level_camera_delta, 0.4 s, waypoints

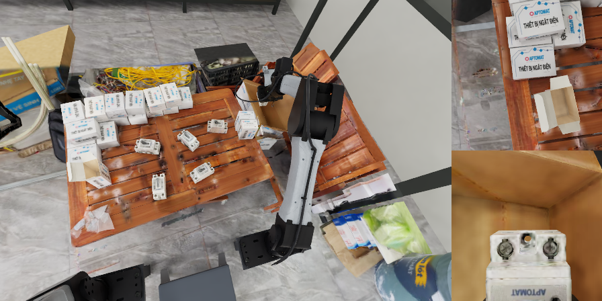R 269 634 614, -3 84 54, 98 -9 19, 30. L -328 278 154, -11 87 47, 97 -1 24, 98. Camera 583, 13 88 45, 99 -15 0

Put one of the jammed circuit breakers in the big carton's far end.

R500538522503500500470 L500500500500500500501
